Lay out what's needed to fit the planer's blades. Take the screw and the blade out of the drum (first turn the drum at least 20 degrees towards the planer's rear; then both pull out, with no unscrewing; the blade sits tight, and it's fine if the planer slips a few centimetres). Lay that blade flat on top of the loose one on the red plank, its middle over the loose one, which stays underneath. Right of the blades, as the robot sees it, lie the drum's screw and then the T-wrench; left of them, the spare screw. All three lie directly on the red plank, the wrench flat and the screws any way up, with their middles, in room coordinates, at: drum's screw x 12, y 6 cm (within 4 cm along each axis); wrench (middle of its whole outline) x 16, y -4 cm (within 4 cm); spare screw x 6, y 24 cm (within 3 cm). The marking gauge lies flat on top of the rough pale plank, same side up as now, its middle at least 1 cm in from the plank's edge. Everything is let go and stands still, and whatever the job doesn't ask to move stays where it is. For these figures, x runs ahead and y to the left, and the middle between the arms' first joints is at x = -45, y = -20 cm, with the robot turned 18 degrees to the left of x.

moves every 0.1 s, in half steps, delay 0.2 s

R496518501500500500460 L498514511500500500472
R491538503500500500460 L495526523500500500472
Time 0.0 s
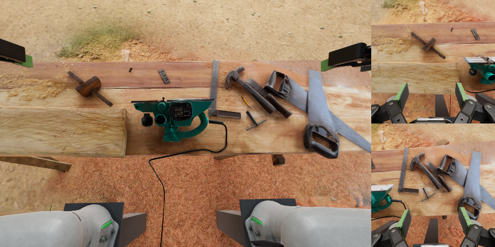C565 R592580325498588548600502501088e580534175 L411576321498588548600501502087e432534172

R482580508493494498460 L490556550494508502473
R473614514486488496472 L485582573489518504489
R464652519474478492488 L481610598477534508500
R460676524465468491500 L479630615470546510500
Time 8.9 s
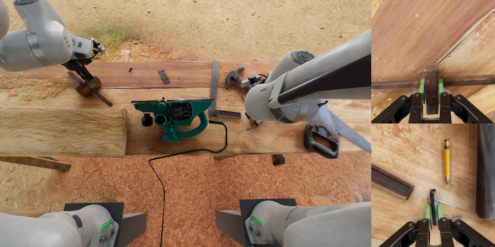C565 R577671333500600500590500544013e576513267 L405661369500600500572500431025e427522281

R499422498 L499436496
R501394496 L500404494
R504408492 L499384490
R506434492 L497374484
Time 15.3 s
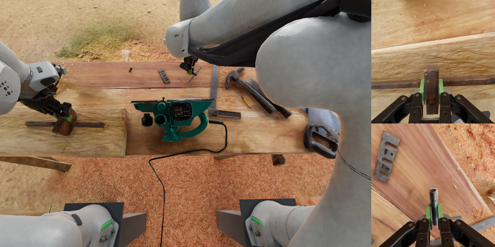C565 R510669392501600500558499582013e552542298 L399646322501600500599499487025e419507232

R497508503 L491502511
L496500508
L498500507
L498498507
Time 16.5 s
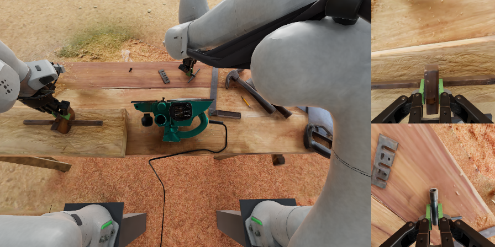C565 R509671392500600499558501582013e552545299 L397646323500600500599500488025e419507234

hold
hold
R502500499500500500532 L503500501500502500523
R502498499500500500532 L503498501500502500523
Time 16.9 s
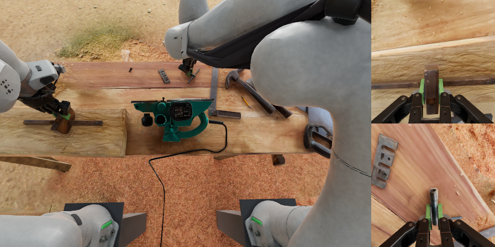C565 R509671392500600499558501582013e552545299 L397646323500600500599500488025e419507235

R502498499500500500532 L500498500500500500523
R502498499500500500523 L500500500500500500517
R502480499500500500510 L502482499
R502462499 L504464499
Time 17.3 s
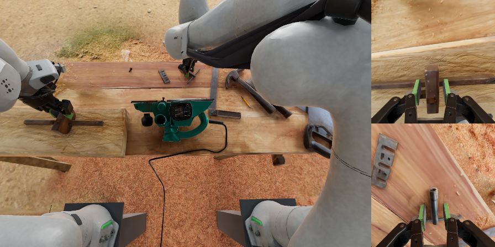C565 R509671392500600499558501582045e552545299 L397646324499600500599501487047e419507235

R507418495503500501500 L524446532
R516376490 L546430558499502498500
R545342472505502509500 L574440599499508498500
R574324451509504514500 L598460629497512499500
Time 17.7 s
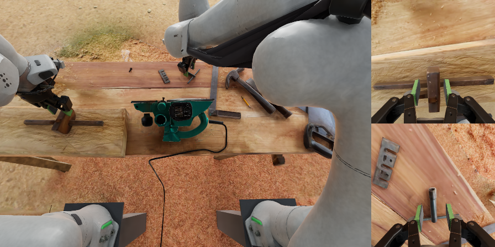C565 R509665394499600501558499581045e554541297 L398642329499600501599501486047e420507236

R606330427514506523500 L608492647496516499500
R627342409518506528500 L606522658492520501500
R642360398521508531500 L599546665490522501500
R649376391523508530500 L594558667489524504500
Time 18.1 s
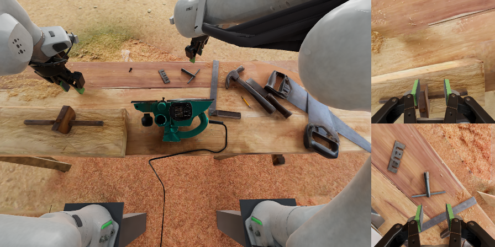C565 R520641392490599508561499579045e563526285 L413634349501600505598500478047e423509246

R651386391525508529500 L589564666491526503500
R649390391524508528500 L589566666491526503500
R650394395523506524500 L586574657492522503500
R649396400522506522500 L582582652494518502500
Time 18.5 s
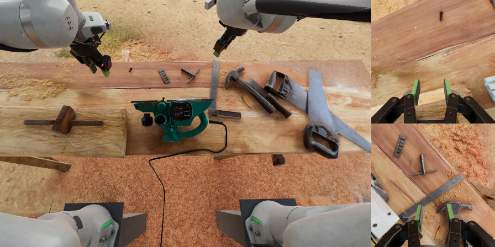C565 R545622379474594521565501576045e575511260 L430644376501600503593500464047e430518272

R628408411516504516500 L559584615494512502500
R603422420510502509500 L540584584494506502500
R556448442505498507500 L516556545494502502500
R519468464502496506500 L503524522
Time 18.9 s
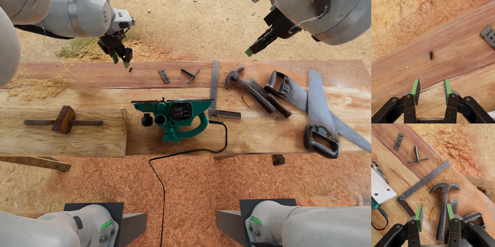C565 R566609368470591529568499573045e579507242 L440657393501600501591500459047e435529288

R499486479 L498498507
R493496486 L497484499
R494496489 L496482495
R495494491 L495486491
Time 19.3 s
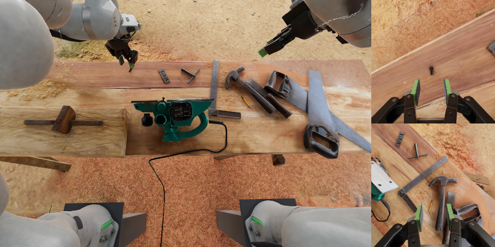C565 R568607366469590530568499573045e580507236 L440660396501600501591500459047e436534293

R495492491 L497486491
R495492491 L496488489
R495492491 L496488489
R495492491 L496488489
R495492491 L496488489
R495492493 L496488489
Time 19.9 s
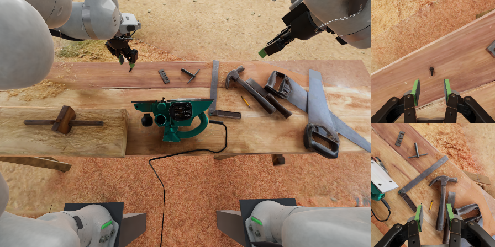C565 R568608366469590529568500573045e580507236 L440660396501600501591500459047e436534293

R496490495 L495488491
R497490497 L495488493
R497492497 L496490495
R497494497 L498492494
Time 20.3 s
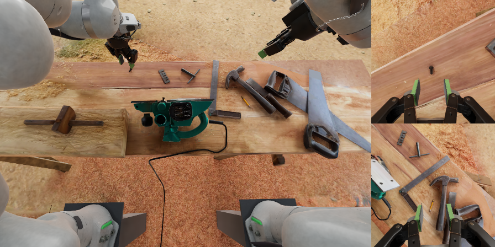C565 R568607365468590529567500574045e580507236 L440660395501600500591499459047e436533293

R497494497 L498492494
R497494497 L498492494
R497494497 L498492494
R497494499 L498492494
R497496499 L498494494
L501496496
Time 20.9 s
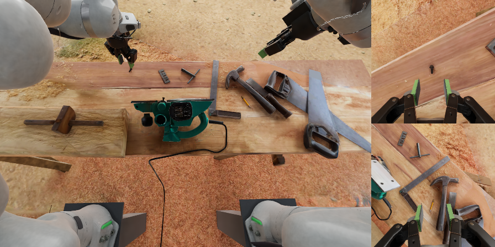C565 R567607365467590529567500574045e580507235 L440659395500600500591499459047e436533293

L501498496
L501500496
L498502494
L498502494
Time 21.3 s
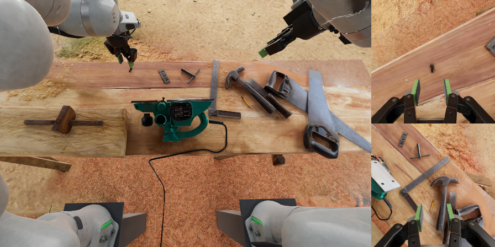C565 R567606365467590529567500574045e580507235 L440658395500600500591500459047e436533292

L499502496
L501502496
L501502496
L501502496
L501502496
L503516501
L505532509
L507548514
L507566521500502500500
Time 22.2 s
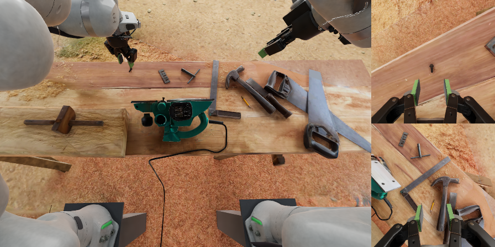C565 R567607365467590529567501574045e581507235 L440659394500600499591499459047e436534293

L506568523
L506566530
L507552532
L506542530
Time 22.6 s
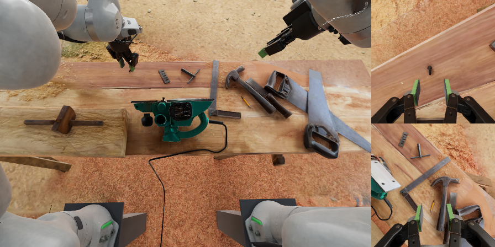C565 R567607365467590529567501574045e581507235 L440665394500600497591499458047e437536295

L508532529
L507526527
L507524525
L507522525
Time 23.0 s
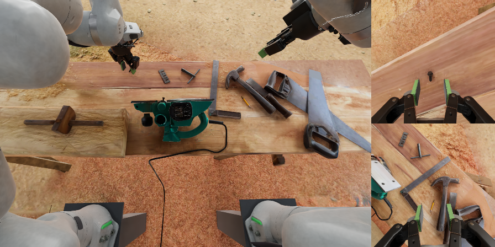C565 R567607365467590529567501574045e581507235 L440669394499600497591499458047e437538297

L507522525
L507520525
L507520525
L507520525
L507520525
L505518521
L503514516
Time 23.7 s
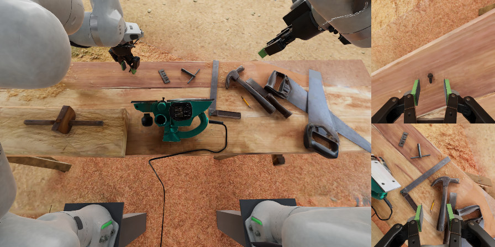C565 R567607365467590529567501574045e581507235 L441670396500600499591500458047e438539298

L499506509
L498500505
hold
hold
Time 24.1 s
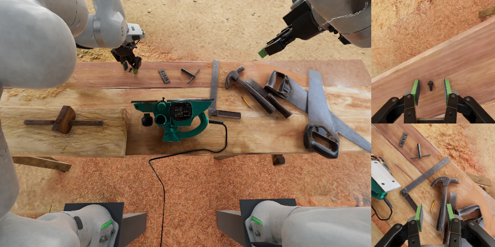C565 R567607365467590529567500574045e581507235 L441672397500600499591500458047e438541299

hold
L497498499502500499460
L497498499502500499460
L499498498500500500460
L501502491498500501468
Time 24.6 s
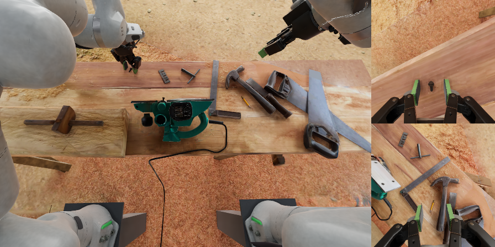C565 R567607365467590529567500574045e581507235 L441671398500600500591500458031e437541299

L503504490498500501485
L503504490498500501490
L502490489498500501490
L502478489498500501490
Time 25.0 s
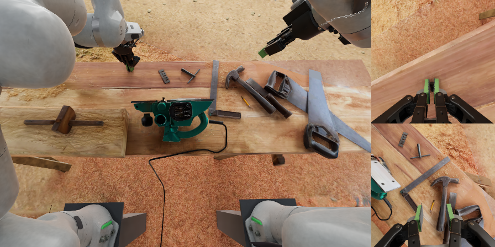C565 R567607365467590529567500574045e581507235 L441671399500600501591500458010e437541299

L502456489
L502434489
L502438487
L500448483
L497466480
L497480478
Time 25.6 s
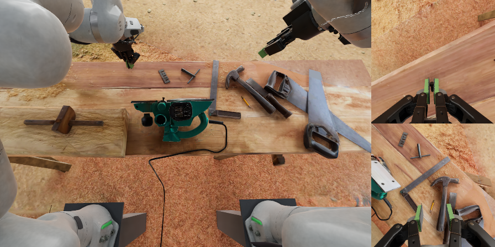C565 R567607365467590529567500574045e581507235 L442665400501600502591500458010e437539297

L497486478
L497486478
L497486478
L497486478
L497486478
L495486480
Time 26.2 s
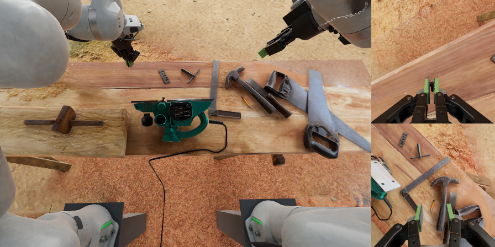C565 R567607365467590529567500574045e581507235 L442665400501600501591500458010e437538297

L496486482
L495490487
L495494491
L496500495
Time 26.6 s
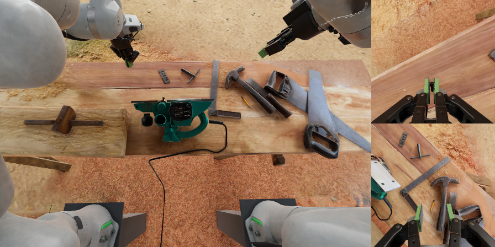C565 R567607365467590529567500574045e581507235 L442663398501600500591499458010e437537296

L495502498
L496502499
L496502499
hold
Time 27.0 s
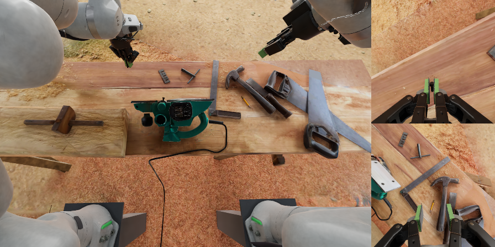C565 R567607365467590529567500574045e581507235 L441663397501600500591499458010e436536295

hold
hold
hold
hold
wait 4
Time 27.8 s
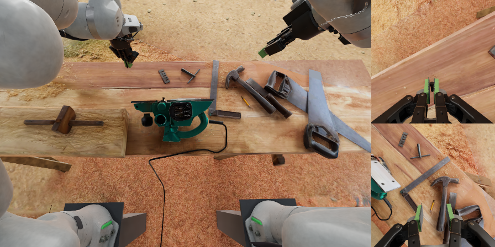C565 R567607365467590529567500574045e581507235 L441663397500600499590500457010e436536295

L494494496500492500490
L487490487500486500490
L478492478500468500490
L471496470500454500490
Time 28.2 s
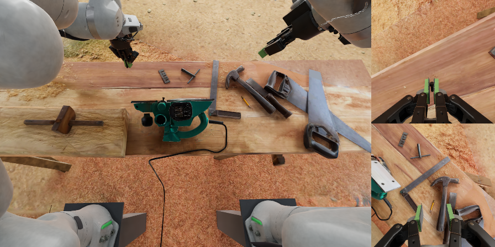C565 R567607365467590529567500574045e581507235 L441663397500600499592500460010e436536295

L472510467502440499490
L477522470503432497490
L488532479503438497490
L495538487502446495490
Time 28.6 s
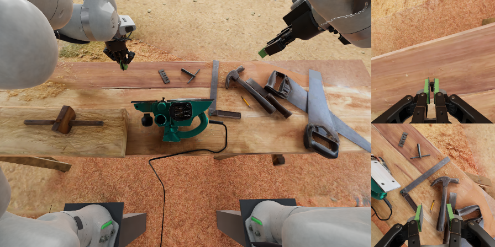C565 R567607365467590529567500574045e581507235 L435664392498600498599502490010e437534293

L501538496502466495490
L504538505504480494490
L504536511505490496490
L505534513503494497490
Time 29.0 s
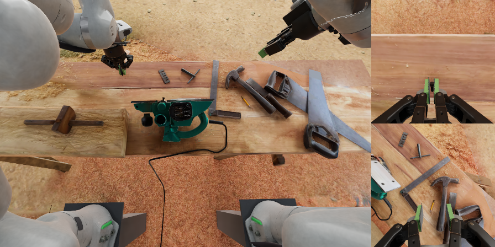C565 R567607365467590529567500574045e581507235 L434667389498600498600502506010e437534293

L505528515503496497490
L506522517503496497490
L506518517503498497490
L506516517503498497490
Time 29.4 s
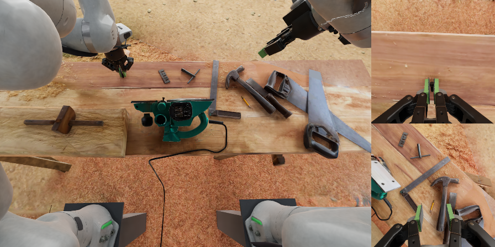C565 R567607365467590529567500574045e581507235 L434669388498600498600502508010e437535294

L506516517503498497490
L506516517503498497490
L506516517503498497490
L506516517503498497490
L503514516
L501510515
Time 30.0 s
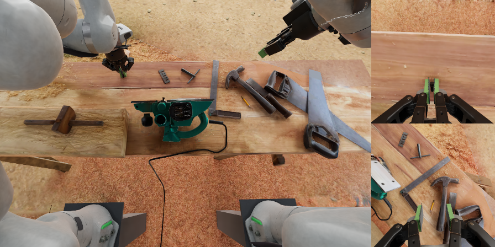C565 R567607365467590529567500574045e581507235 L434670389499600499600501509010e438535294

L500504513
L501502508
L499502504
hold
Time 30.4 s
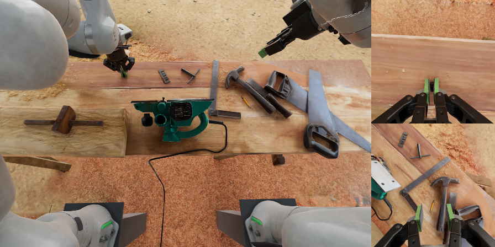C565 R567607365467590529567500574045e581507235 L435671391499600500600501509010e438536295

hold
L501502496
L501502496
L500502494
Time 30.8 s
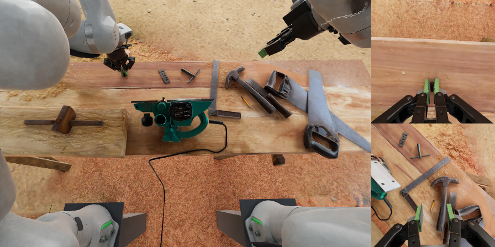C565 R567607365467590529567500574045e581507235 L435671391499600500600501509010e438537295

L500502494
L500502494
L500502494
L501502496
L501502496499500498524
L500500494499500498524
L500500494499500498524
L498502494500500500514
L498482494
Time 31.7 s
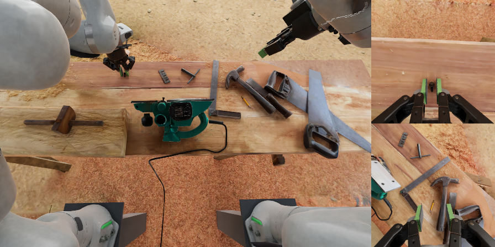C565 R567607365467590529567500574045e581507235 L435671391500600500600500508032e438537295

L500462494
L507438489496496501500
L515412482495492504500
L527400469486480509500
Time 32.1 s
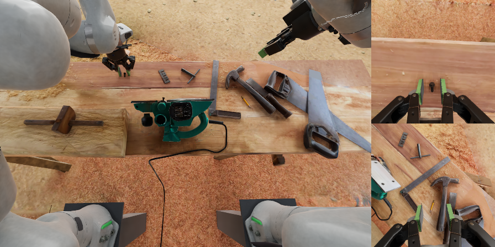C565 R567607365467590529567500574045e581507235 L435670392500600500600500508033e439536294

L537396460479468518500
L547404446469452528500
L554414441462442536500
L557426438456432543500
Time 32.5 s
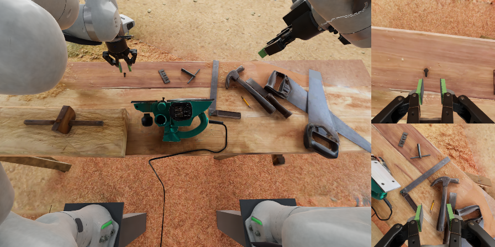C565 R567607365467590529567500574045e581507235 L443657386495599488597507524033e443533291

L554436441451426549500
L548452449451424553500
L544466457449422556500
L547476458449422556500
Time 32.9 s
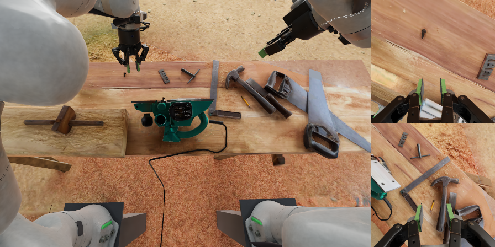C565 R567607365467590529567500574045e581507235 L453647375488592462583530547033e448538293

L553480458449420554500
L558482454451422553500
L560482452450422551500
L553486450457430547500
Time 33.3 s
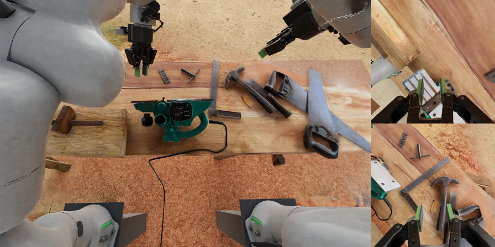C565 R567607365467590529567500574045e581507235 L464644365487574434550562560033e453553301

L546488450461438541500
L535494450471452533500
L531492449478460527500
L520496449486474520500
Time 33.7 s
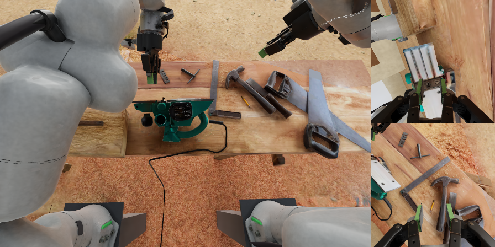C565 R567607365467590529567500574045e581507235 L474645356498556417518581555033e453567307

L514500442490482514500
L505494454495488510500
L501486466497490510500
L497476478499490509500
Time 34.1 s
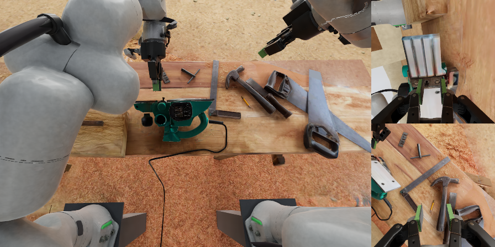C565 R567607365467590529567500574045e581507235 L478649350502551414510586551033e454567307

L494474487501490508500
L491476493501492508500
L491478493501492508500
L493480492501492508500
